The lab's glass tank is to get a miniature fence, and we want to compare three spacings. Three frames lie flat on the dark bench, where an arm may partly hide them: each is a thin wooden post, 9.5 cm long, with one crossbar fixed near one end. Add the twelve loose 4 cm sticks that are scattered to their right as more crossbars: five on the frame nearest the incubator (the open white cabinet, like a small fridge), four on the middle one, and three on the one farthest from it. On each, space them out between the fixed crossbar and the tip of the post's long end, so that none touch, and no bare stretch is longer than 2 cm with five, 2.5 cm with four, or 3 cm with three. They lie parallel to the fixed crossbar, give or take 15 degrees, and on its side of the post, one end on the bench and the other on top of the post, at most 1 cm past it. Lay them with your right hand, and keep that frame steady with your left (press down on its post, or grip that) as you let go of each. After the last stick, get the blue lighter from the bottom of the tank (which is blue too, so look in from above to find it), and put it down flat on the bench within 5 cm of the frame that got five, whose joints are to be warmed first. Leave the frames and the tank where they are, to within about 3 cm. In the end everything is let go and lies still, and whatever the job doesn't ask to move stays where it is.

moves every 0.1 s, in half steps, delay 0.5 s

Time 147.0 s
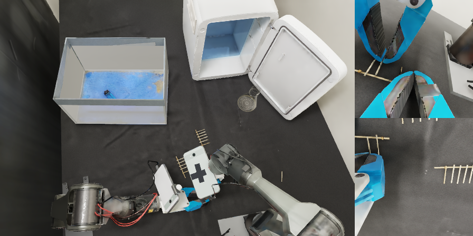C569 R533738280496600499473500596001 L531735264590540516533460415000

R496496491
R497496495
R498496497
R499496498
hold
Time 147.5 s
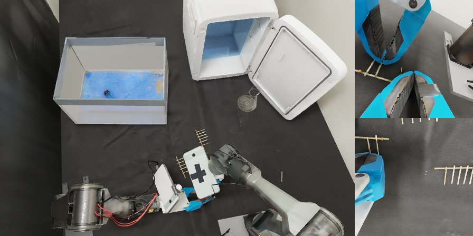C569 R533738280495600498473500596001 L531735264590540516533460415000

hold
hold
hold
hold
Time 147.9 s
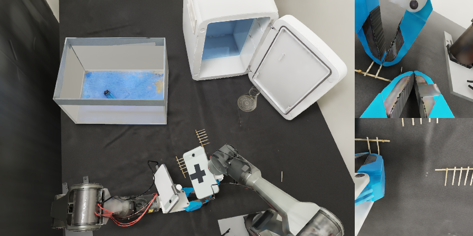C569 R532738280495600498474501596001 L531735264590540516533460415000

hold
hold
R500500500500500500514
R500500500500500500508
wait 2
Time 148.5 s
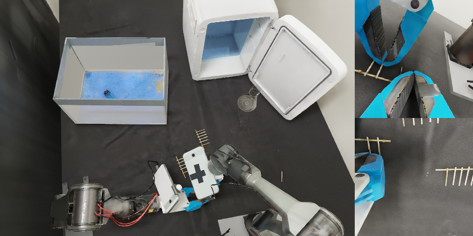C569 R533738280495600498474501596001 L531735264590540516533460415000

hold
hold
hold
R498494504501500502500
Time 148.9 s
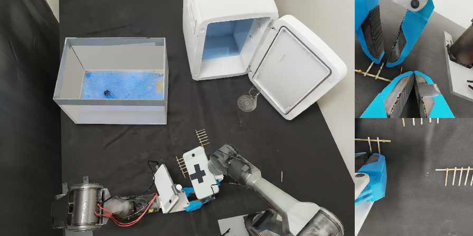C569 R533738280495600498473501596007 L531735264590540516533460415000

R496490505505500504500
R509482509507506507500
R521480509510512507500
R543486506508500504506
R563492502504486499506
R578496503505470497500
R588496504505460497500
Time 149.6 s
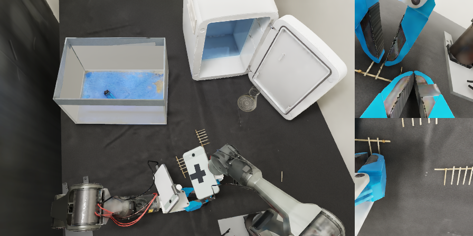C569 R532736280493600500474498596007 L531735264590540516533460415000

R594498504508456494500
R594498504511454495500
R593500503511454492500
R594502504511454487500
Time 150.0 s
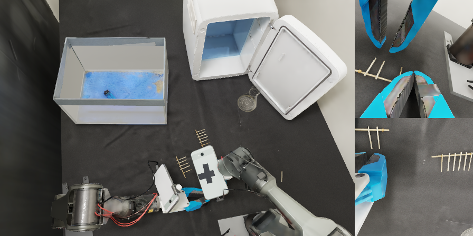C569 R541732283490599505469492595012 L531735264590540516533460415000

R594504504508454484500
R598504507507454483500
R599506505503452480500
R599508505499452481500
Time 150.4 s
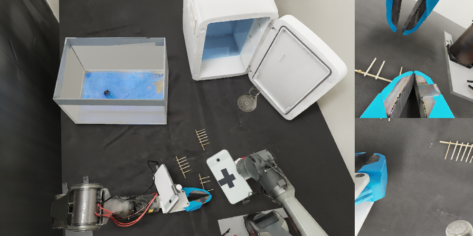C569 R555731284490599509448487584012 L531735264590540516533460415000

R597510505494452482500
R597512505491452484500
R597512505489452488500
R597510509489452491500
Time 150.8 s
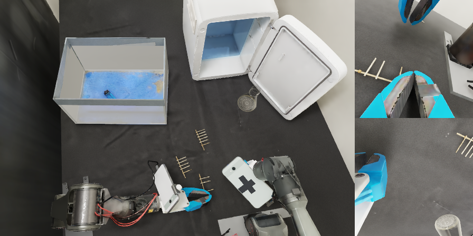C569 R569730286495599512429488569012 L531735264590540516533460415000

R593510510490454493500
R583510510493458493500
R570510509494466495500
R559510510498472497500
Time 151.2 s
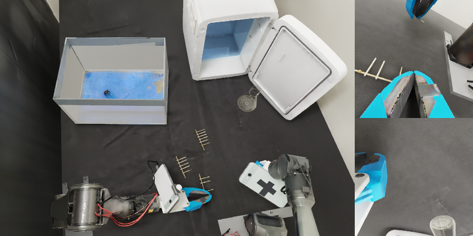C569 R583732286499600507414495551012 L531735264590540516533460415000

R551508510499478498500
R546508509500480497500
R541506513500484497500
R535506512502486496500
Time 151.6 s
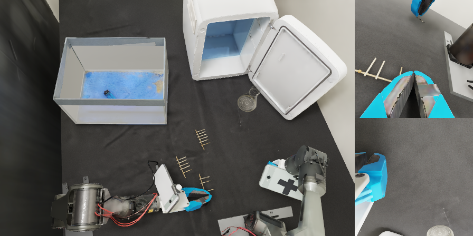C569 R593733287499600502406498534012 L531735264590540516533460415000

R530504511502490496500
R524510510502494496500
R520516508
R517520507
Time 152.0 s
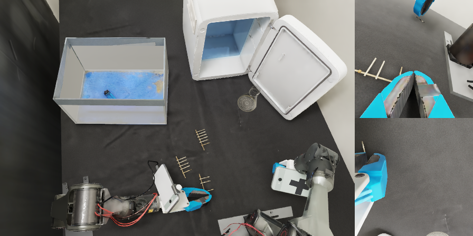C569 R599734287498600500403498523012 L531735264590540516533460415000

R515518504
R513514501
R512512499
R512510499
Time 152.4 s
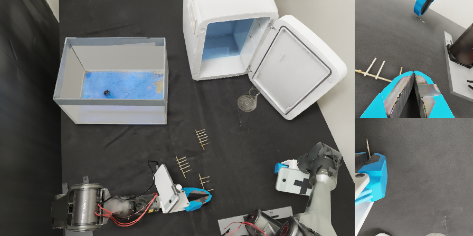C569 R600735288498600500402498521012 L531735264590540516533460415000

R512510499
R512510499
R509508499
R506504498
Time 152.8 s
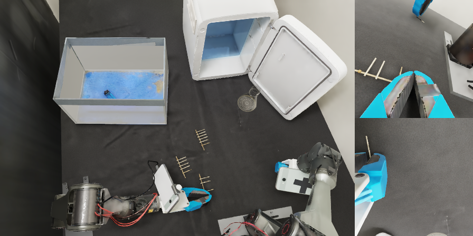C569 R601736288498600501402498521012 L531735264590540516533460415000

hold
hold
hold
hold
R499506498
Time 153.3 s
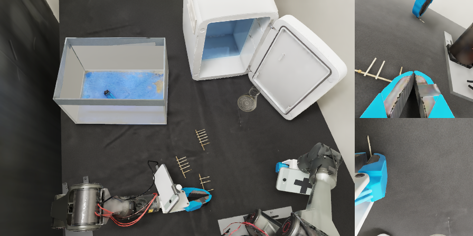C569 R602737288499600501402499520012 L531735264590540516533460415000

R499512498
R500518497
R502518499
R501512502
R501508502
R501508502
R501508502
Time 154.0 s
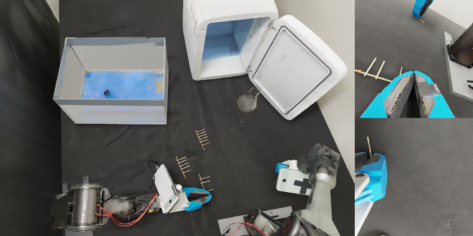C569 R602738288499600501402499520012 L531735264590540516533460415000

R501508502
R501508502
R501508502
R501508502
R501508502
R501508502
R501508502
R501508502
R501508502
R501508502500500500487
R501508502500500500487
R500506500
R500506500
R500506500
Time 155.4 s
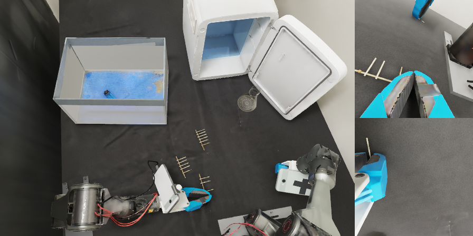C569 R602739288499600501402499520007 L531735264590540516533460415000

R500506500
R500494500
R500482500
R479478495498508501500
R460476492498518501500
R439472490500528500500
R422474484502536499500
R415478477503538500500
R414478475506540501500
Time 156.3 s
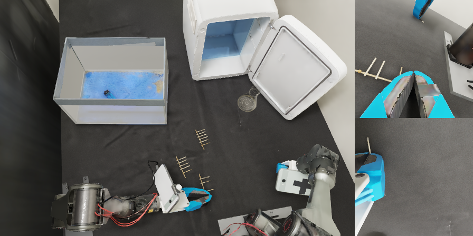C569 R601738288500600501402499521001 L531735264590540516533460415000

R415480477508540501500
R415482477510542503500
R415484477507542507500
R414486475507542510500
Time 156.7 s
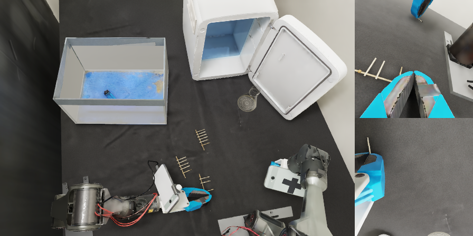C569 R592736287501600502406500535001 L531735264590540516533460415000

R414486475504542512500
R413488474500542514500
R412490472496542515500
R412490472493540515500
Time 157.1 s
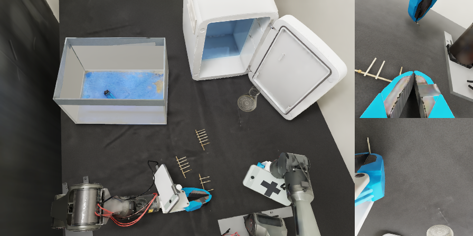C569 R577734285502600508417497555001 L531735264590540516533460415000

R411490475489540513500
R411490478485540510500
R412490479486542508500
R411492478485542506500
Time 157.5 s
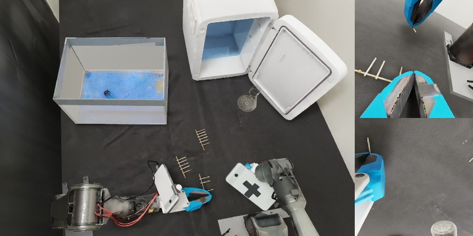C569 R564734282498600510430492571001 L531735264590540516533460415000

R415492480488540504500
R420494483490536503500
R436492486491528501500
R445492488494524502500
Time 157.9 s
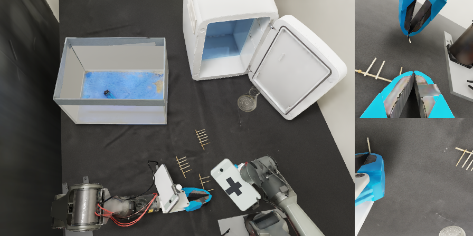C569 R553734280495600504445494583001 L531735264590540516533460415000

R451492490497520502500
R456492490497518502500
R463492492497516502500
R468490493498512504500
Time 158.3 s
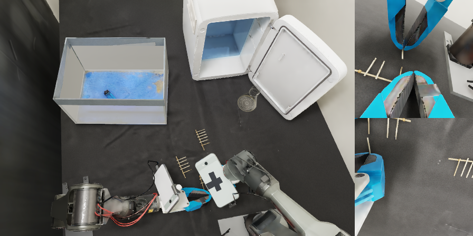C569 R542735277496600499462500592001 L531735264590540516533460415000

R477494495500508503500
R484500494
R487498495
R491500494
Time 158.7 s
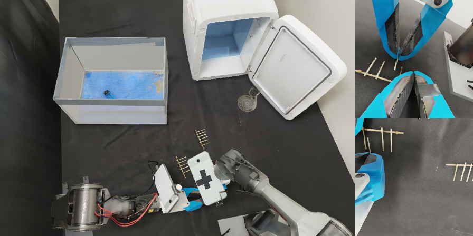C569 R536736276497600497471502596001 L531735264590540516533460415000

R496502491
R496504488
R496502488
R496500488
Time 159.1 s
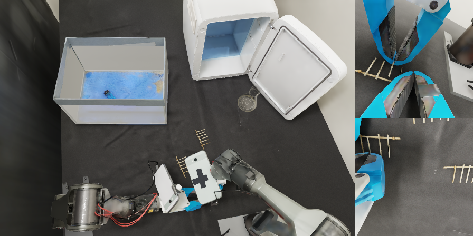C569 R534737277496600499473500596001 L531735264590540516533460415000

R495496489
R496494488
R496494488
R497494490
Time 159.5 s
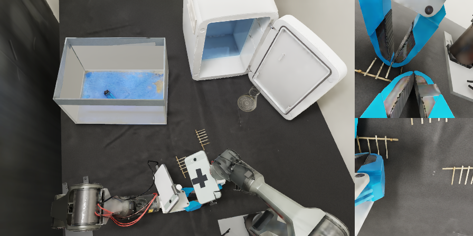C569 R534738277496600499473500596001 L531735264590540516533460415000

R496494491
R497494495
R498494497
R499494498
R500496500
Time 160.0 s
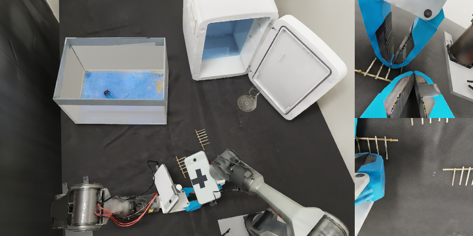C569 R534738276496600499473500596001 L531735264590540516533460415000

R500496500
hold
hold
hold
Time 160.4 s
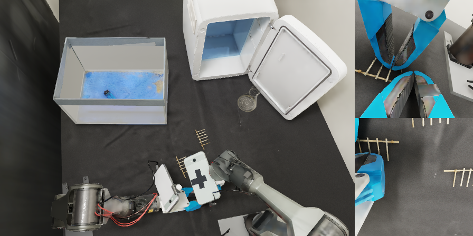C569 R533738276495600498474501596001 L531735264590540516533460415000

hold
hold
R500500500500500500514
R500500500500500500508
